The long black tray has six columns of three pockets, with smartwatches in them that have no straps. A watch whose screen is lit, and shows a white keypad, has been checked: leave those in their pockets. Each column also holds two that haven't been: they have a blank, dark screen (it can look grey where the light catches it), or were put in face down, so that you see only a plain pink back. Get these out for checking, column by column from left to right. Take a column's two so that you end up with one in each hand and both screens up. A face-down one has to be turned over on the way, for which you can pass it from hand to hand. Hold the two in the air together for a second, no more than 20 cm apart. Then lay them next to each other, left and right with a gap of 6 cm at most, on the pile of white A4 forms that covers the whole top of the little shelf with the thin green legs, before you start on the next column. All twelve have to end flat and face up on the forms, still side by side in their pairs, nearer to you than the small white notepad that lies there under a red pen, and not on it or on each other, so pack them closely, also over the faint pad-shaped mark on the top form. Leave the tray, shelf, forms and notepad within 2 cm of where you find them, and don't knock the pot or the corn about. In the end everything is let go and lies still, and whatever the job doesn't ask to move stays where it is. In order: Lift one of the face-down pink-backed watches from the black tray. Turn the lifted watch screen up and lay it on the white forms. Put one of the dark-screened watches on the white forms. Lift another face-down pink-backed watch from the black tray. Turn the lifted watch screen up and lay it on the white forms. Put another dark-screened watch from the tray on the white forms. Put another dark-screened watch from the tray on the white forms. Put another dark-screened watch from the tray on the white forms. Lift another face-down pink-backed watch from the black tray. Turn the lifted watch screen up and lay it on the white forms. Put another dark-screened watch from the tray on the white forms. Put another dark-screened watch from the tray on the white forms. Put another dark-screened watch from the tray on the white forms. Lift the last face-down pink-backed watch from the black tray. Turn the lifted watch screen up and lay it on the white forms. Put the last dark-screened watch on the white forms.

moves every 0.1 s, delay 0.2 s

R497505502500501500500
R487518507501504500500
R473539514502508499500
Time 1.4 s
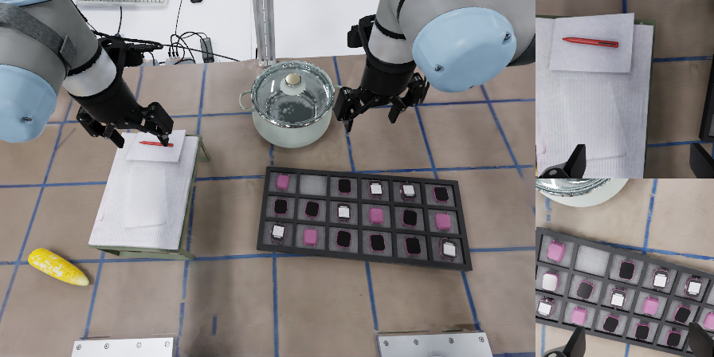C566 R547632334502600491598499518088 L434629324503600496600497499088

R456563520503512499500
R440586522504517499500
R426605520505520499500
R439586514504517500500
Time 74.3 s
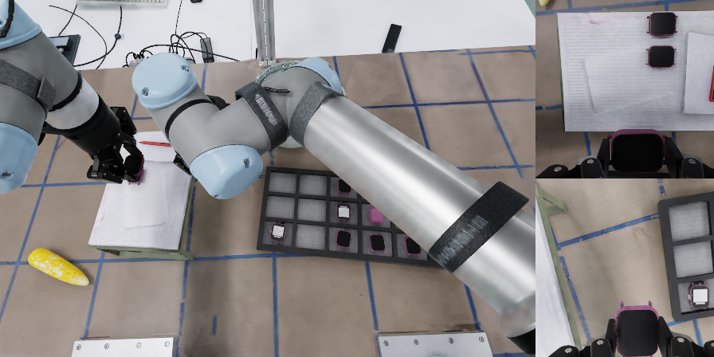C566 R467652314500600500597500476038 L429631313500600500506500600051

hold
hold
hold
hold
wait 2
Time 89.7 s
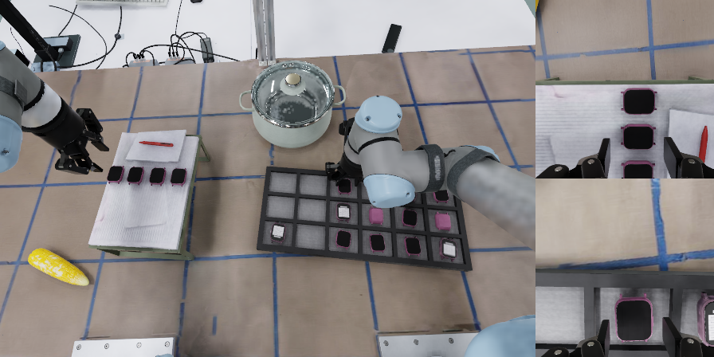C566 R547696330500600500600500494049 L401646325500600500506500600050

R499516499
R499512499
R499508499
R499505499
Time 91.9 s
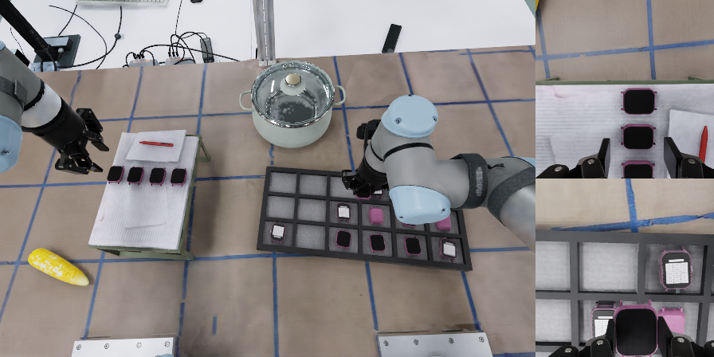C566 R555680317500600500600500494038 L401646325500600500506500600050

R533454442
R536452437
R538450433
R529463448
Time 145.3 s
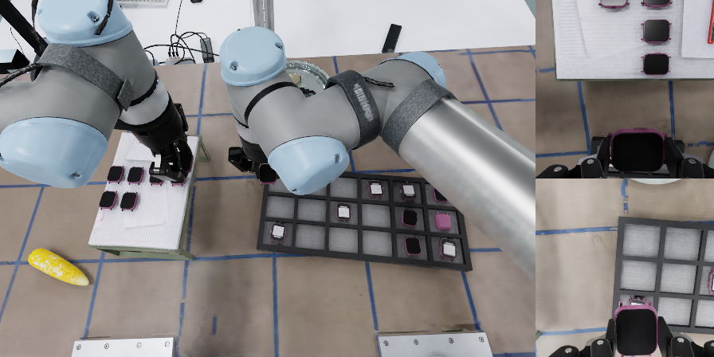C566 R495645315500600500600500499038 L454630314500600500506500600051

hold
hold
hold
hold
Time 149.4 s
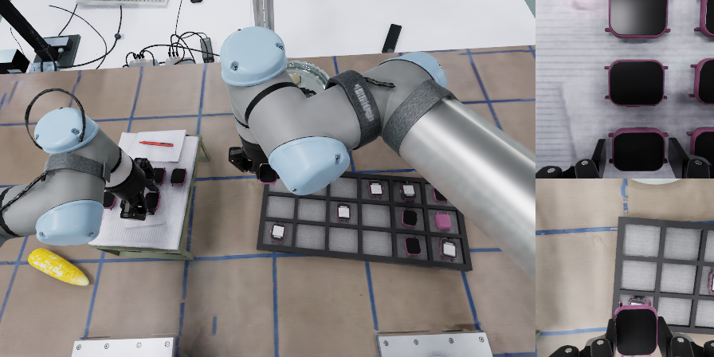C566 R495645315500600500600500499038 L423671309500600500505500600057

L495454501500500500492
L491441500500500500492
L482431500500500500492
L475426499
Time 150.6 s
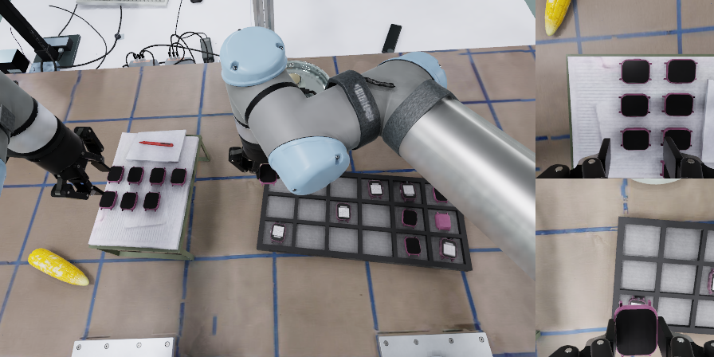C566 R495645315500600500600500499038 L409638308500600499505501600049

L498496500
L499497500
L500497500
hold
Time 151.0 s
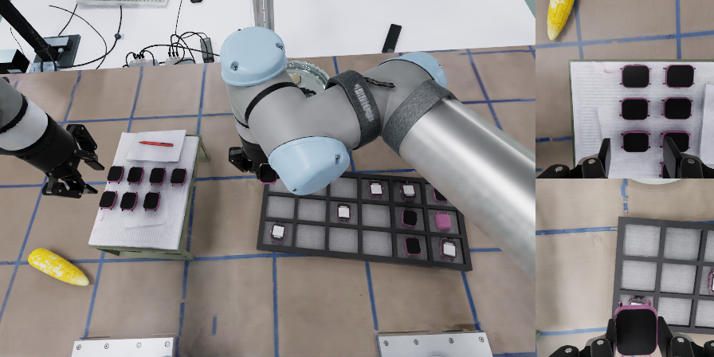C566 R495645315500600500600500499038 L408636308500600500505500600049

hold
hold
hold
hold
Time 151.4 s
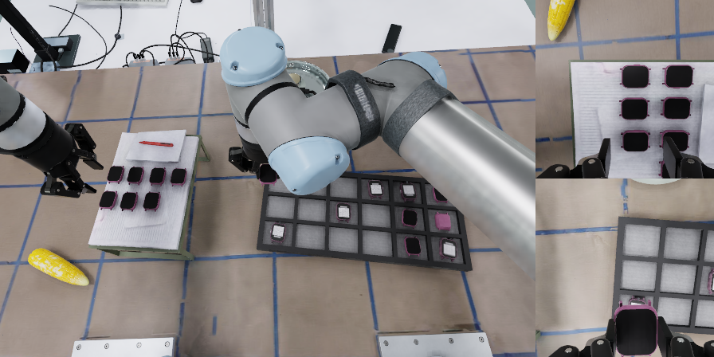C566 R495645315500600500600500499038 L408635308500600500505500600049

R487502502
R455509506
R410521506500502500490
R365537501500503500490
R382533499500503500490
R364544487500504500490
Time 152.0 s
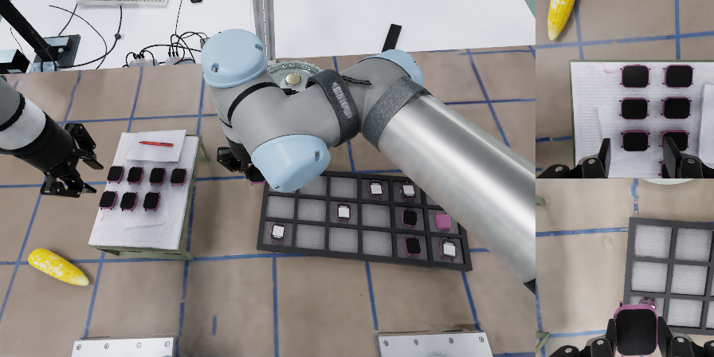C566 R486647316500600500600500499038 L408635308500600500505500600049

R400535486
R395540477
R410537476
R433528481
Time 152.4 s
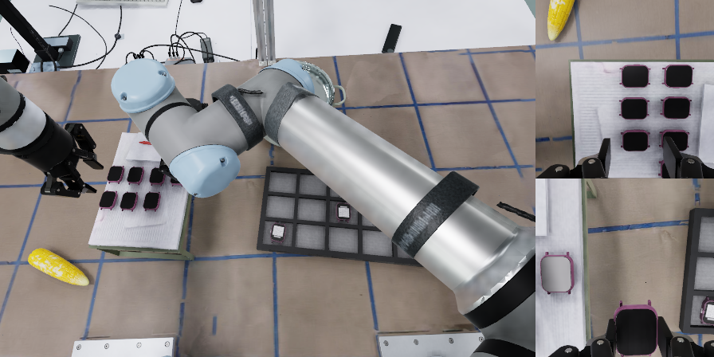C566 R456656314500600500600500496038 L408635308500600500505500600049

R456519486
R476511492
R488505496
R494502498
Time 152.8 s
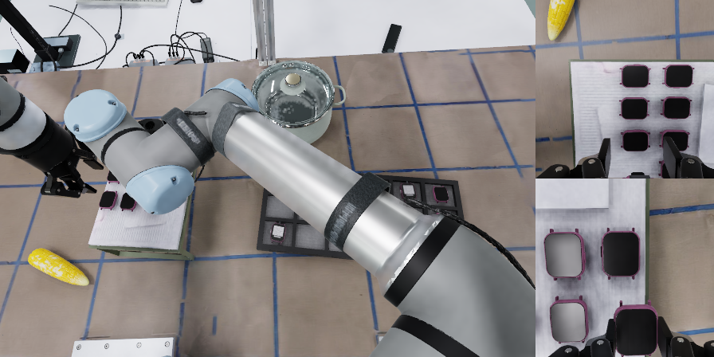C566 R439664310500600500600500495038 L408635308500600500505500600049

R497501499
hold
hold
hold
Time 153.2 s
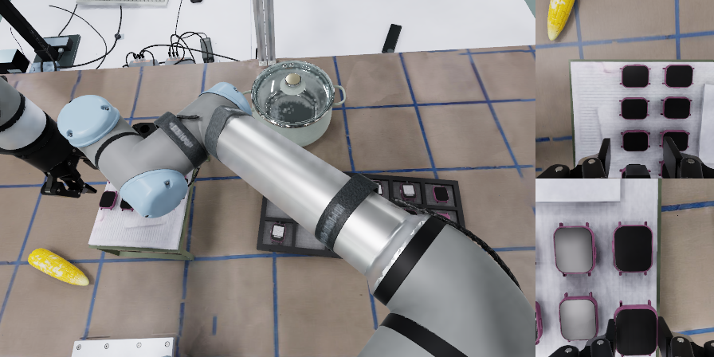C566 R436665309500600500600500495038 L408635308500600500505500600049

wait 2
R501503500500501500490
R501507500
R501510500
R501512500
R501513500
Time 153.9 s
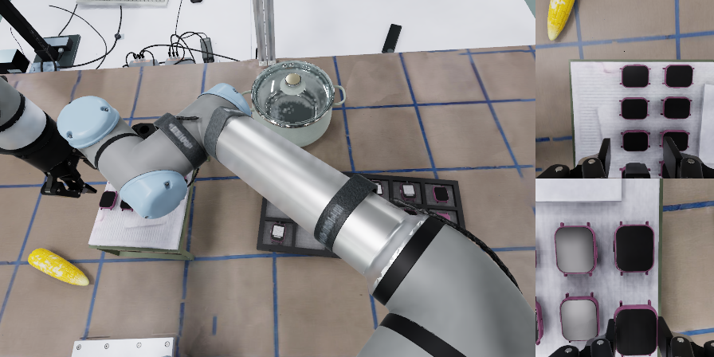C566 R436665309500600500600500495038 L408635308500600500505500600049

R501513500
R501511500
R501510500
R501508500500500500514
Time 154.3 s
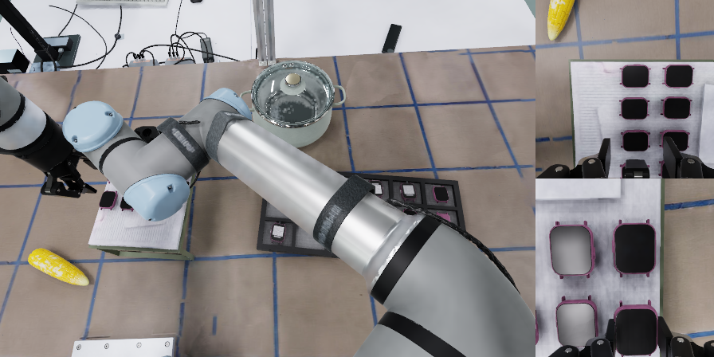C566 R436668309500600500600500494038 L408635308500600500505500600049

R501506500500500500505
R501504500500500500505
R501503500500500500505
R501502500
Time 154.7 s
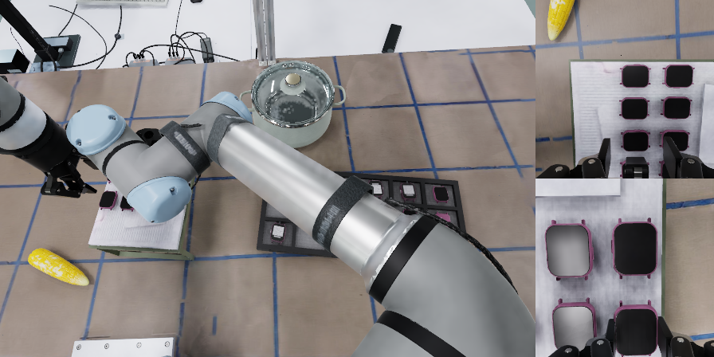C566 R436669309500600500600500494039 L408635308500600500505500600049

hold
R500494500
R500487500
R504471500500500500506
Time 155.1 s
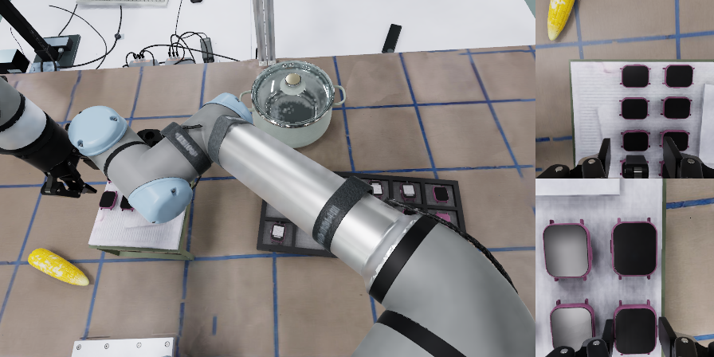C566 R436670309500600500600500494043 L408635308500600500505500600049

R509456501500500500506
R519450501500500500506
R528449501500500500506
R524461501
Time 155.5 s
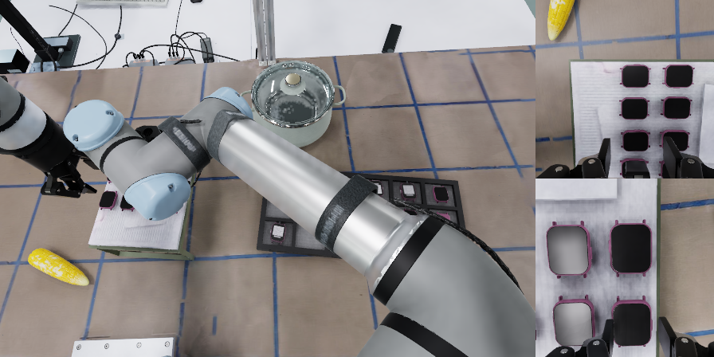C566 R437665309501600500600499494045 L408635308500600500505500600049

R518473500
R511484500
R506491499
R503494500
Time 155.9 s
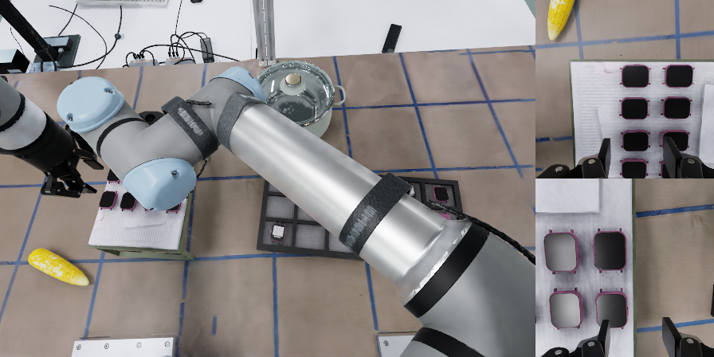C566 R443656309501600500600499494049 L408635308500600500505500600049

R501496499
R501497500
R500498500
hold
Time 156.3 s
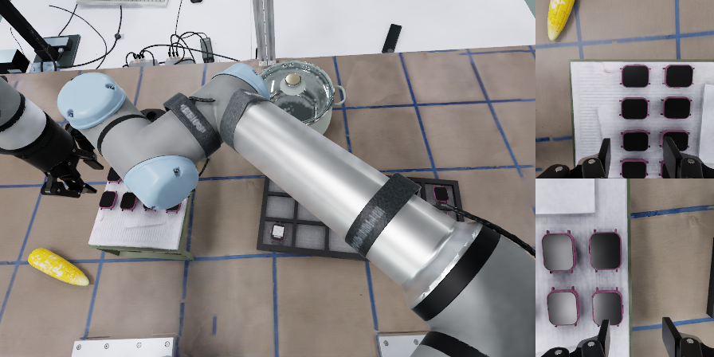C566 R444655309501600500600499494049 L408635308500600500505500600049

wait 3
R505501504
R521506515500501500500
R546512532500502500500
R578519549500503500500
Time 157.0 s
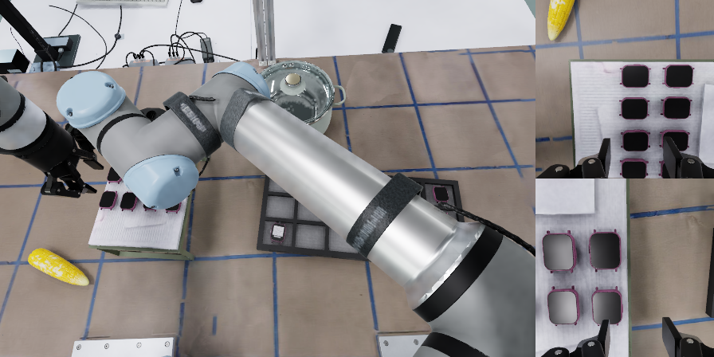C566 R444654309500600500600499494049 L408635308500600500505500600049

R611527562500504500500
R596523551500504500500
R620529552500505500500
R591522536500503500500
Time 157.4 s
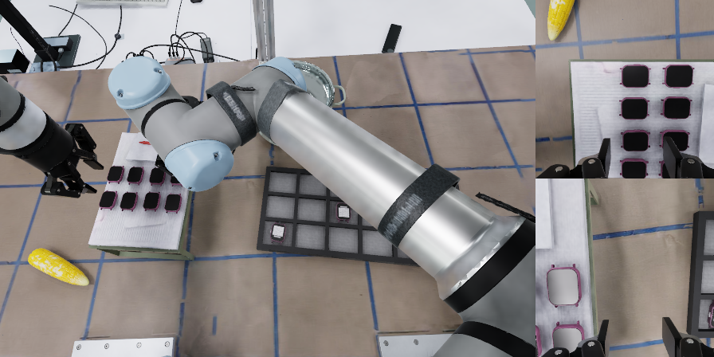C566 R460658320501600500600499492049 L408635308500600500505500600049

R619529537500504501500
R646536532500505501500
R623531523500504501500
R647537513500505500500
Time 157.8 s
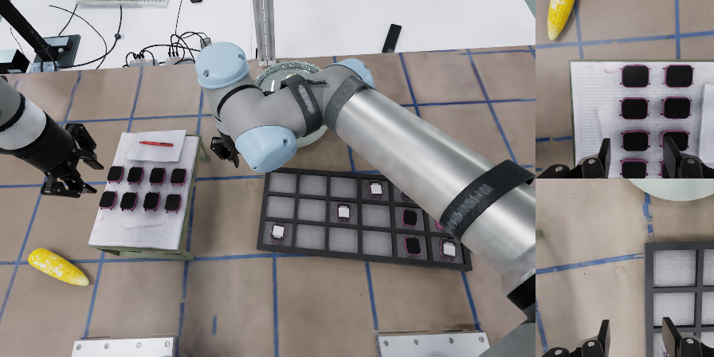C566 R486664331500600500599500489049 L408635308500600500505500600049

R609528505500504500500
R630535494500505500500
R598527492500504500500
R618534479500505500500
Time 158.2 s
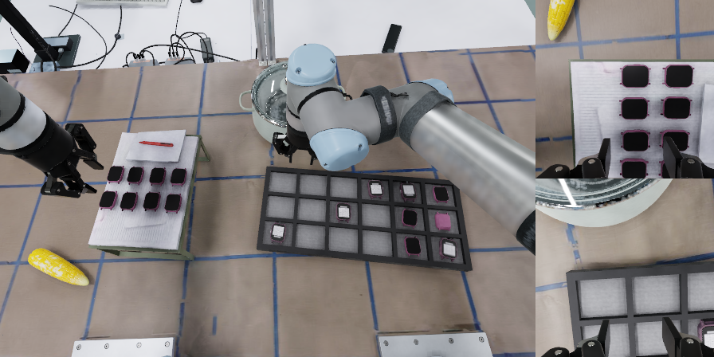C566 R518672336500600500599500485049 L408635308500600500505500600049

R630539464500506500500
R606533467500505500500
R611537454500505500500
R605538444500505500500
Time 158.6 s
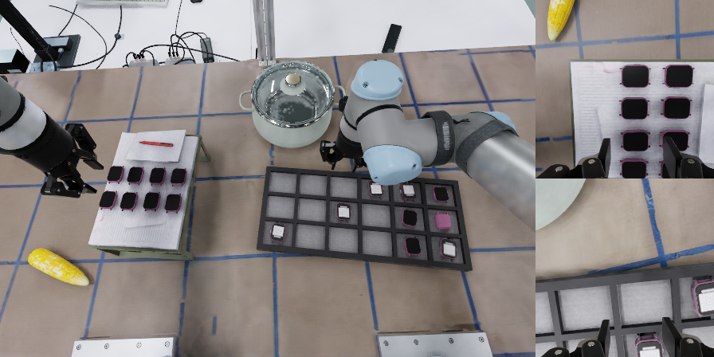C566 R546679333500600500598500481049 L408635308500600500505500600049

R601539435500505500500
R590537432500505500500
R572532437500504500500
R551525451500503500500
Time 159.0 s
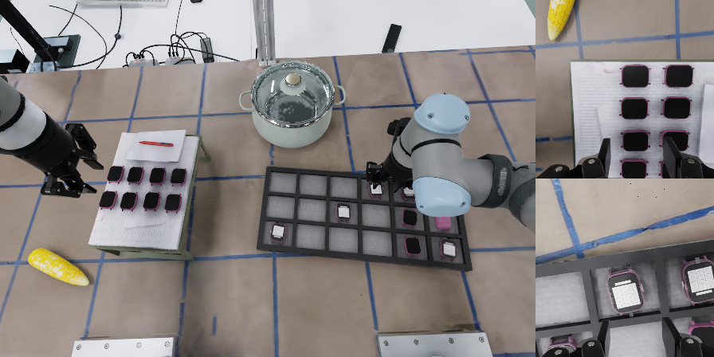C566 R573688321500600500597500477049 L408635308500600500505500600049

R531517467
R517510480
R508506489
R503503494
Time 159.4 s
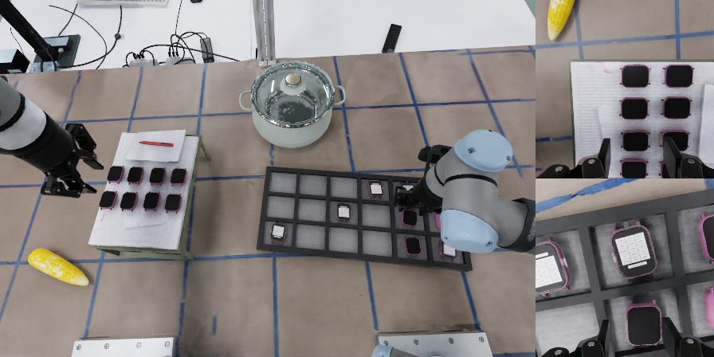C566 R587694309500600500597500474049 L408635308500600500505500600049

R501502497
R500501498
hold
hold
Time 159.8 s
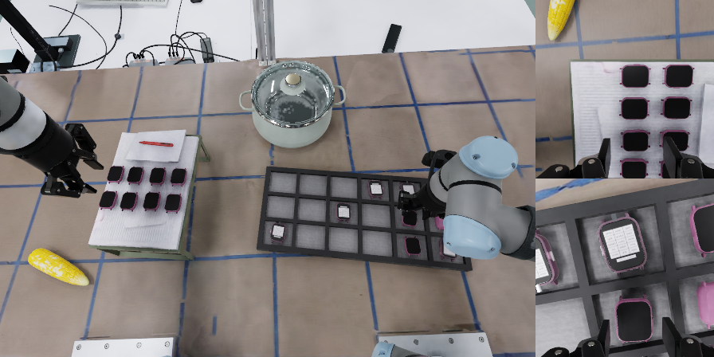C566 R589695307500600500596500474049 L408635308500600500505500600049

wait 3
R499504499500498500500
R499508498500496500500
R499513498500496500500
R499517498500497500500
R500519499
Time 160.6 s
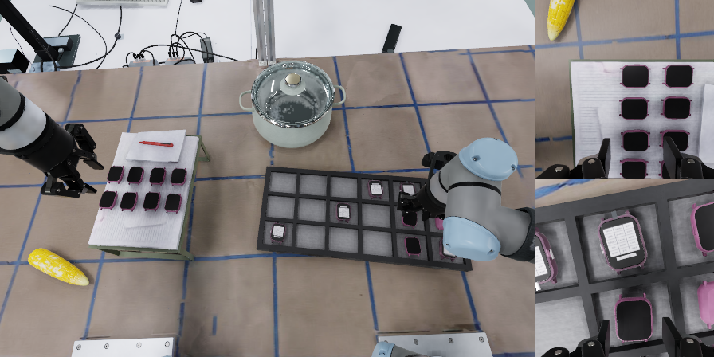C566 R588696306500600500597500475049 L408635308500600500505500600049

R500519499
R500515500
R500511500
R500507500
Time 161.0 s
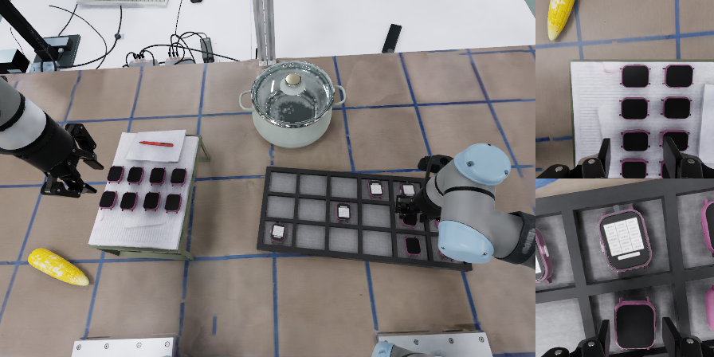C566 R588700306500600501597500477049 L408635308500600500505500600049

R500504500
R500503500499500500470
R500502499499500500470
R500501500499500500470
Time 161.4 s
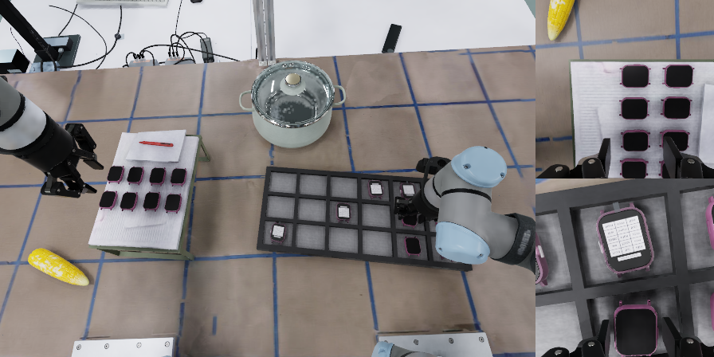C566 R588702306500600501597500477049 L408635308500600500505500600049

hold
R500499500500500500481
R500499500500500500481
R500491500500500500481
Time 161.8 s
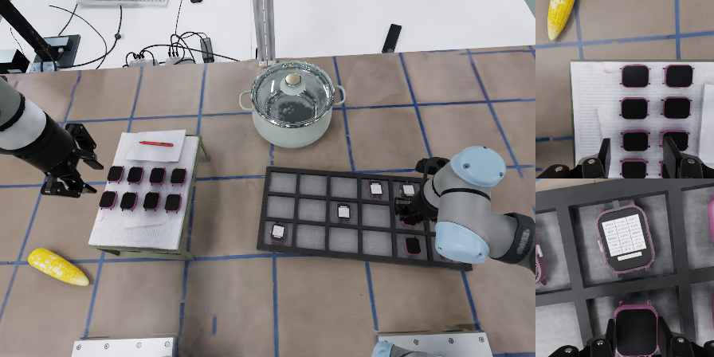C566 R588702306500600500597500477038 L408635308500600500505500600049

R500483500
R503475499
R506469498
R518459492
R530451487
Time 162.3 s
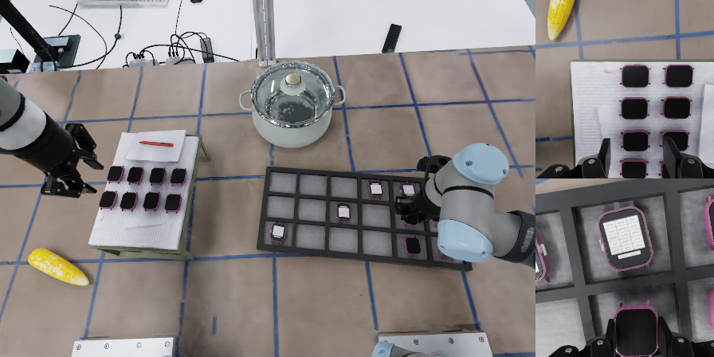C566 R588699306500600499597500477038 L408635308500600500505500600049

R541446482
R549444478
R555445475
R558447473
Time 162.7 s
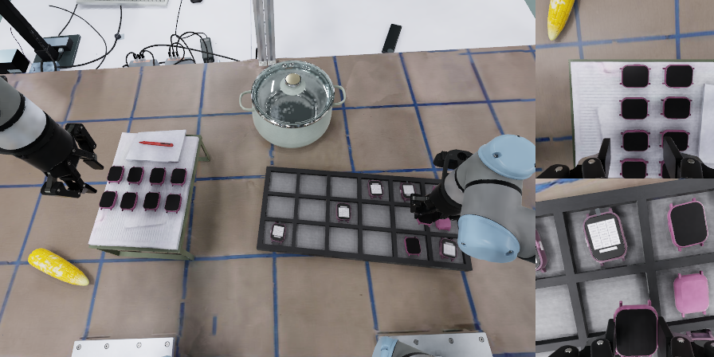C566 R594689303500600499597500477038 L408635308500600500505500600049

R561449471
R562450471
R560454472
R558457473
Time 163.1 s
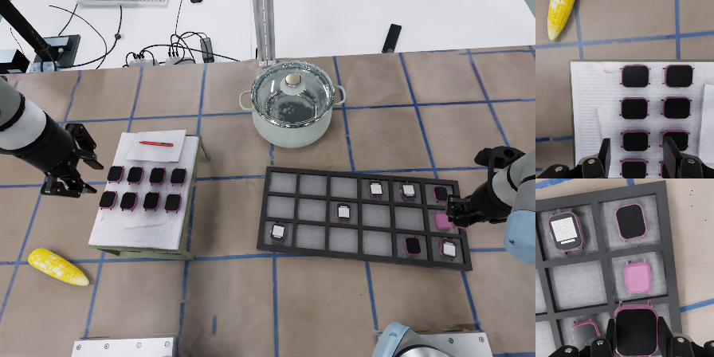C566 R608676297500600499597500477038 L408635308500600500505500600049

R549464477
R541470480
R528479486
R517486491
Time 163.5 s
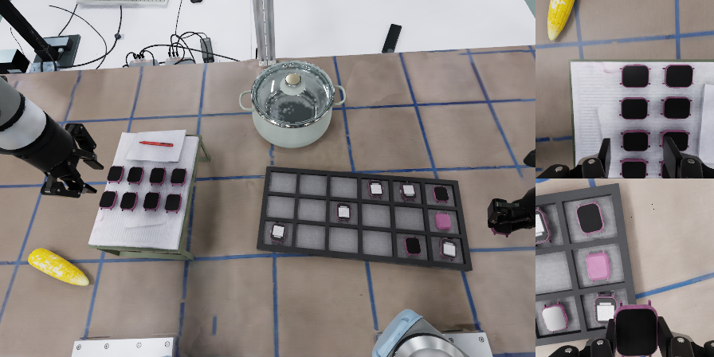C566 R622666291500600499597500477038 L408635308500600500505500600049

R509492495
R504496498
R502497499
R501498500
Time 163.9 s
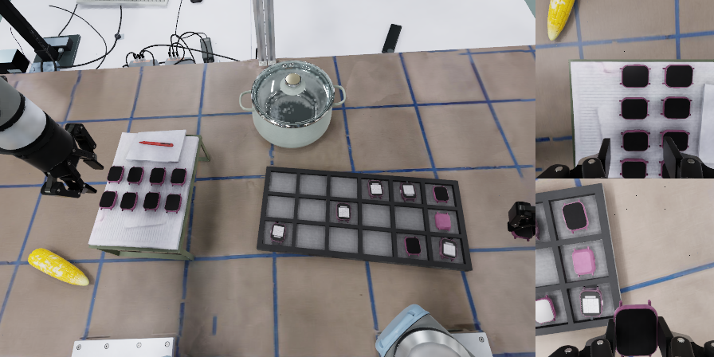C566 R627663288500600499597500477038 L408635308500600500505500600049

hold
hold
hold
hold
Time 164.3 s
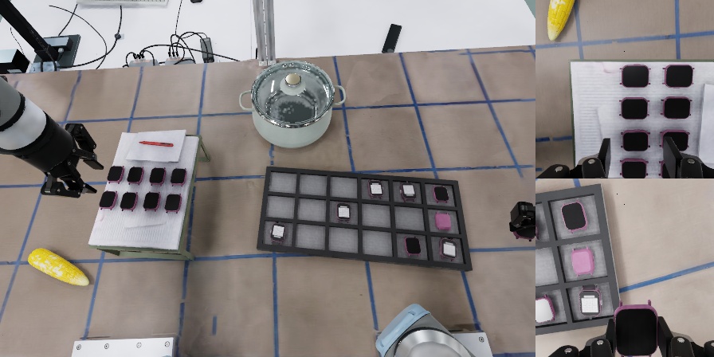C566 R628662288500600500597500477038 L408635308500600500505500600049

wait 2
L503500503500501500500
L513501512500505500500
L529502526500512500500
L552505542500520500500
L578509556500528500500
L608515566500536500500
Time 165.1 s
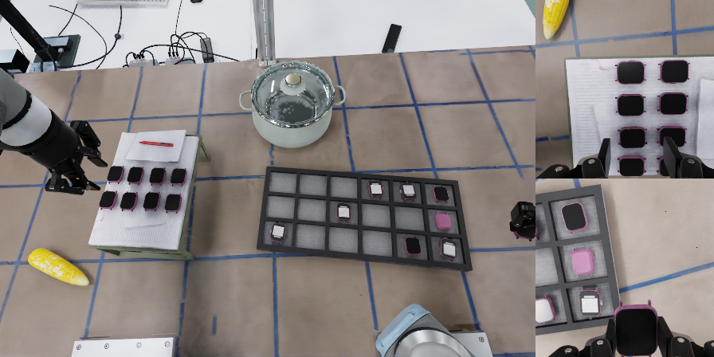C566 R628662288500600500597500477038 L411636311500600500509500600049

L592514553500530500500
L618522554500535500500
L645531549500539500500
L622527537500532500500
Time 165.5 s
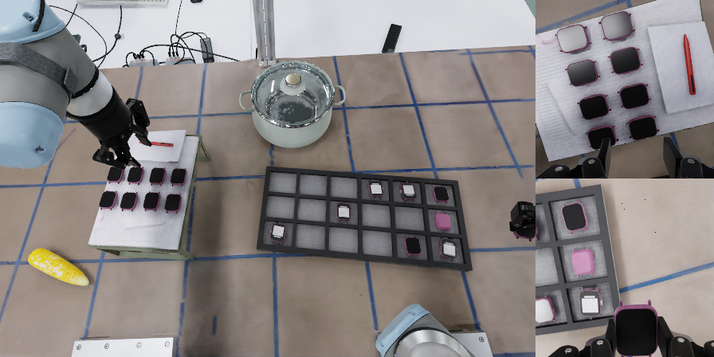C566 R628662288500600500597500477038 L431638325500600500533500594049

L653538530500538500500
L617530518500528500500
L651543508500534500500
L617534502500526500500
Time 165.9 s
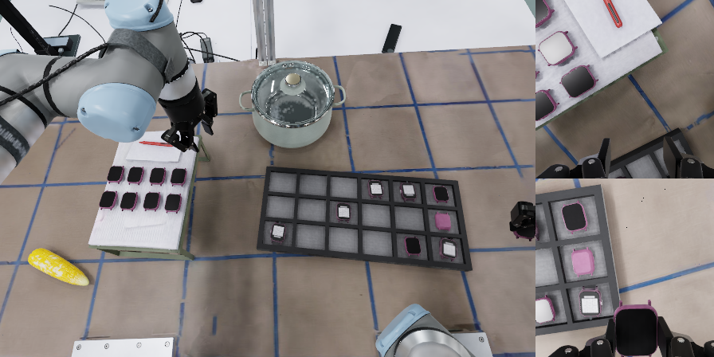C566 R628662288500600500597500477038 L462645335500600500559500581049

L653548487500533500500
L619539486500526500500
L652553467500533500500
L617542470500525501500
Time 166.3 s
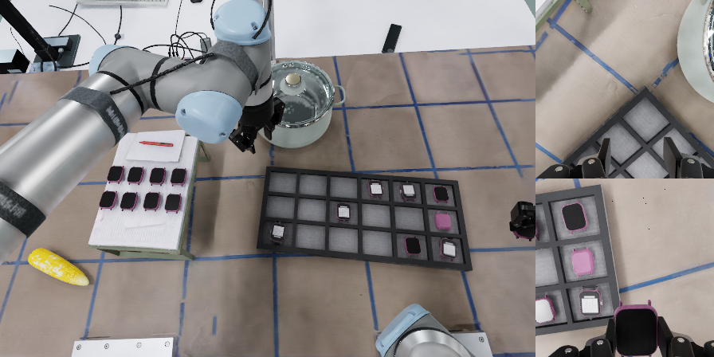C566 R628662288500600500597500477038 L494654337500600500577500564049

L646556448500532501500
L612545456500524501500
L634558434500530500500
L601545446500522500500
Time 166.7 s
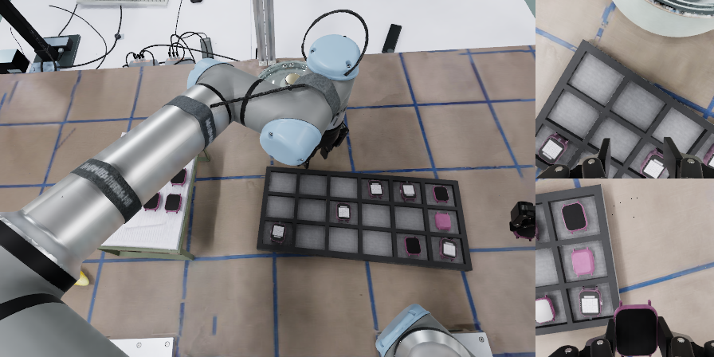C566 R628662288500600500597500477038 L526665330500600499590500543049

L618556426500527500500
L588543441500520500500
L598552424500523500500
L572539441500517500500
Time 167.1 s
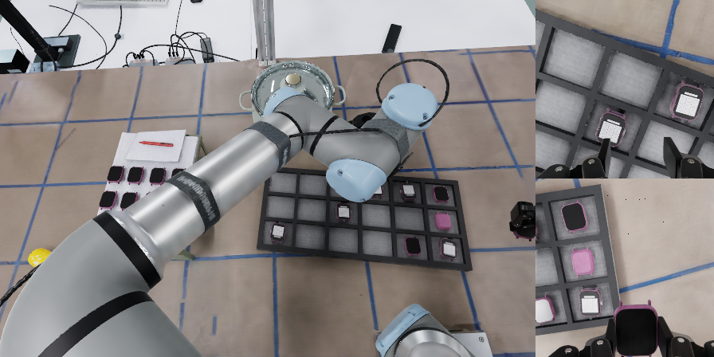C566 R628662288500600500597500477038 L554677316500600500597500523049

L576544431500519500500
L570543430500518500500
L559537439500516500500
L542528454500512500500
